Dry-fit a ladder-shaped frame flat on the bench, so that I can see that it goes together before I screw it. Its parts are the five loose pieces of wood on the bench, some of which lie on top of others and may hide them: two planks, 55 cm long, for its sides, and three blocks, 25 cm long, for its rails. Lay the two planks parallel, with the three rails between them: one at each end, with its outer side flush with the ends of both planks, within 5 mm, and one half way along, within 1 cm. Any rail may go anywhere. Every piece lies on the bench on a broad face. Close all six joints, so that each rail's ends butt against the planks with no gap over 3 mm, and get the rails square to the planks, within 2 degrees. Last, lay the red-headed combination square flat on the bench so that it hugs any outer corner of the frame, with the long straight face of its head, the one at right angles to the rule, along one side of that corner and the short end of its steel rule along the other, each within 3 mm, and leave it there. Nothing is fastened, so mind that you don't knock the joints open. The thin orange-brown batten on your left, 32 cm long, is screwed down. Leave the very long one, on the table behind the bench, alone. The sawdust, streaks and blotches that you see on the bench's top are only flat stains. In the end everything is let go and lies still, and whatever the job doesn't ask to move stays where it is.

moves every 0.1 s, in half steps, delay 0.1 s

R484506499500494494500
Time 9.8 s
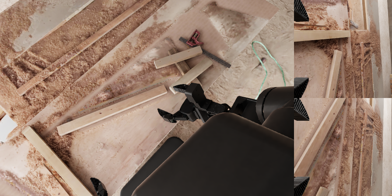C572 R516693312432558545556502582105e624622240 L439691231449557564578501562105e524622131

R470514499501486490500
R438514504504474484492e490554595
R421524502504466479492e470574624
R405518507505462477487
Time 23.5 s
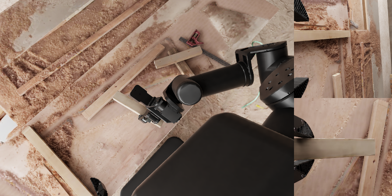C572 R494720302469592522555498583043e589635312 L439691231449557564578501562105e524622131

R399516403497518500490
R396514409499518501490
R395514408499516501490
R415532427499512499490
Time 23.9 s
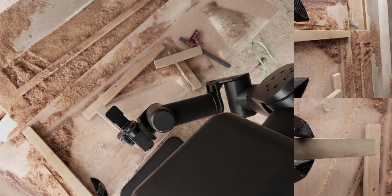C572 R473722283471592525566500575043e571649295 L439691231449557564578501562105e524622131

R434550445499510499490
R467556480501506499490
R489552495
R500532508
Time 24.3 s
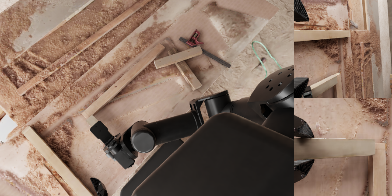C572 R462730273472593526570501572043e558652283 L439691231449557564578501562105e524622131

R499512504
R496502502
hold
hold
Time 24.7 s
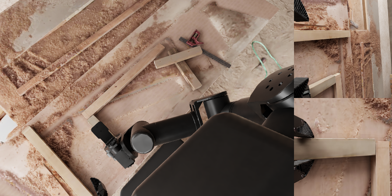C572 R462734274473593527570500571042e557652283 L439691231449557564578501562105e524622131

hold
hold
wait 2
R500504506
R499508510
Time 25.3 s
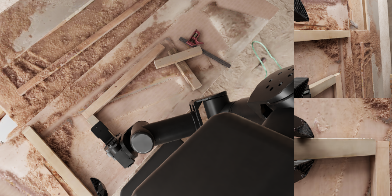C572 R462734274473593527570500571042e557652283 L439691231449557564578501562105e524622131

R500506508
R502504507
R503504506
R504504504
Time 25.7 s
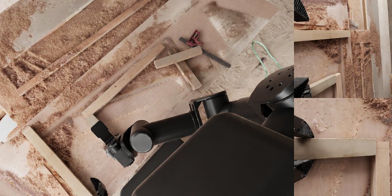C572 R461734274473592526570500572042e556652283 L439691231449557564578501562105e524622131

R504504504
R504504504
R504504504
R504504504
R504500504
R506498506
R507498504
R506498503
R503500500e498496514
R501502499e495496517
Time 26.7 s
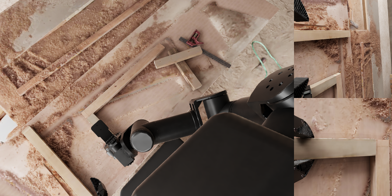C572 R461734275473593527570500571042e556652284 L439691231449557564578501562105e524622131

hold
hold
R503502500
R504502501
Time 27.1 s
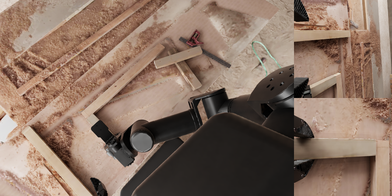C572 R461734275473592527570500572042e556651285 L439691231449557564578501562105e524622131

R504502501
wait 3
R504500501
R506500503
R504500504
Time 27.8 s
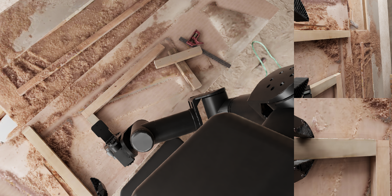C572 R462734275473592527570500571042e556651285 L439691231449557564578501562105e524622131

R501502501
hold
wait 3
R503502500500502500515
R503502500500502500515
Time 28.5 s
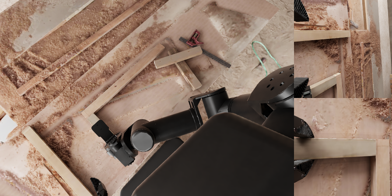C572 R462734275473592527570500571042e556651286 L439691231449557564578501562105e524622131

R501500499500500500512
R497498497500500500505
R496498499
R496498499
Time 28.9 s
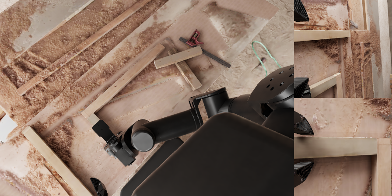C572 R462735275474593527570499571055e557651286 L439691231449557564578501562105e524622131

R497498500
hold
R497472500
R499448499
R496416502
R500400506
R522418543500486503500
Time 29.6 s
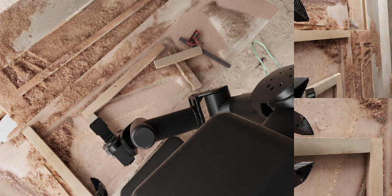C572 R463723276475593527571498571055e559650289 L439691231449557564578501562105e524622131

R547444578502474504500
R571472614506472503500
R573484611504468501500
R578492616506468500500
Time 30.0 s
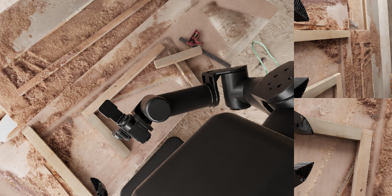C572 R474715291469593522556499583055e571644304 L439691231449557564578501562105e524622131

R578490616506468500500
R579490614506466500505
R578490616506466500505e575418552
R581492615507466498505e570418539
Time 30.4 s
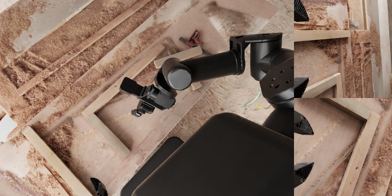C572 R490714314464592516534497594058e587628321 L439691231449557564578501562105e524622131

R582494611504468498500
R585496608504466498500
R582494611507468498500
R589500612506468497500
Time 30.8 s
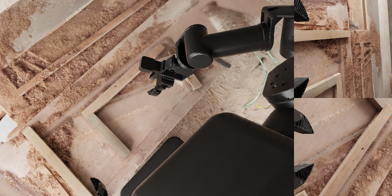C572 R504713334461591510511494599061e599612327 L439691231449557564578501562105e524622131

R589500612504468496500
R592502615504470496505
R588500614504470498505
R589502612506472497505
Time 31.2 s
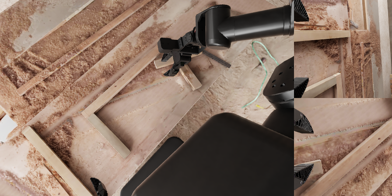C572 R522712359460591501483491598063e606600329 L439691231449557564578501562105e524622131

R586502610506474497500
R564502583503482497500
R545502560501488499500e491524497
R519502526500494500500e496520496
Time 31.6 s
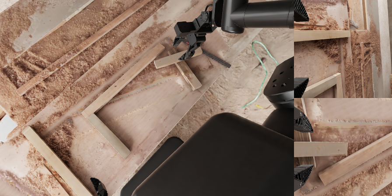C572 R536712377461592497467489594067e606599329 L439691231449557564578501562105e524622131

R510504510
R501504496
R503502497
R503502497
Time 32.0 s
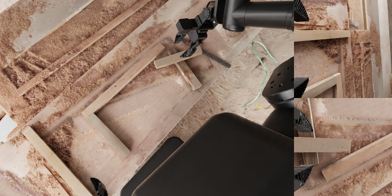C572 R538712380461592496464489593067e606601329 L439691231449557564578501562105e524622131

R503502497
R503502497
hold
hold
hold
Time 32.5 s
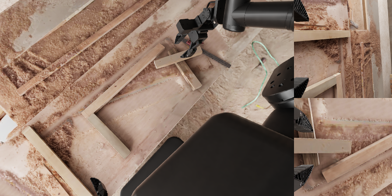C572 R538712380461592496464489593067e605602329 L439691231449557564578501562105e524622131

hold
R501518501494500497500
R504534501487502496500
R500554506487506496500
R500568508490506496500
R496560504493502499493
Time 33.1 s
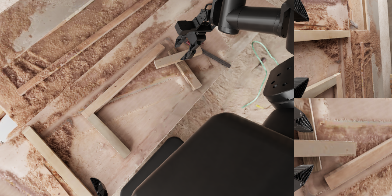C572 R539721380464593489466498594067e600609328 L439691231449557564578501562105e524622131

R497544506497502500493
R499520507500502500460
R500506503500500500461
R499498504501500501472
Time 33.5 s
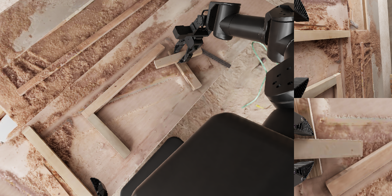C572 R539729380465593487466500594047e593617328 L439691231449557564578501562105e524622131

R499500501501500501484
R499500501500500500484
R499500501500500500484
hold
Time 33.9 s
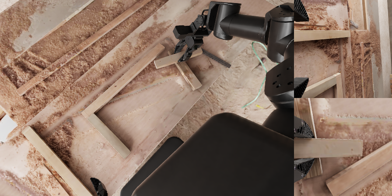C572 R539729380465593487466500594041e593616328 L439691231449557564578501562105e524622131

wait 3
R497478497
R496456496500502500490
R474450464500518500490
R452460432500534500490
R438482397497538503490
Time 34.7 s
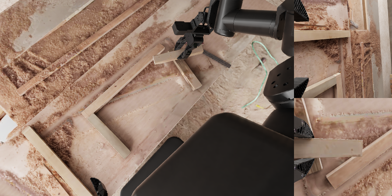C572 R536721378464593493479499598041e600610328 L439691231449557564578501562105e524622131

R438496394497540503490
R442502392497540500490
R438500400497542500490
R435502400496542502490
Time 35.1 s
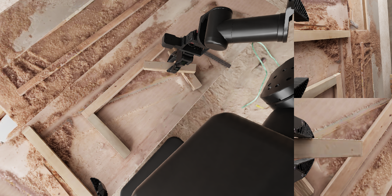C572 R525721360464593506513498599041e605608326 L439691231449557564578501562105e524622131

R434502401497542503490e495568465
R437502401499544501490e490582452
R435500397497546503490
R435502400497544503490
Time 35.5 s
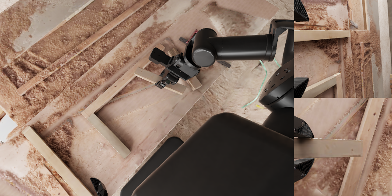C572 R513722342468593519546497589041e602621319 L439691231449557564578501562105e524622131

R433504400496544504490
R446528426496532504490
R461550451496518504490
R488556486500508500490
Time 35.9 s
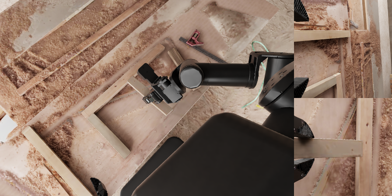C572 R501726326472593526568500573041e596636307 L439691231449557564578501562105e524622131

R497550494
R499526501e491512486
R497506500e497508489
hold
